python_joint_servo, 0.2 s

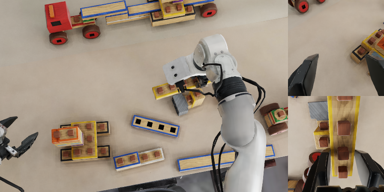R joints -100 -37 101 62 29 -5 82, 376 -149 99, -1 0 -100, 98 21 -1, 31. L joints -48 107 -77 9 -86 -16 -48, 287 282 120, 65 -56 -51, -65 -76 0, 62. Camera 70 17 929, 31 -3 -95, -10 -100 0
right.servo_j([-1.751, -0.645, 1.757, 1.080, 0.504, -0.087, 1.428])
right.gripper.move(0.031)
left.servo_j([-0.835, 1.860, -1.348, 0.151, -1.505, -0.281, -0.841])
left.gripper.move(0.062)

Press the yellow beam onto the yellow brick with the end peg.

right.servo_j([-1.783, -0.706, 1.764, 0.909, 0.506, -0.002, 1.386])
right.gripper.move(0.000)
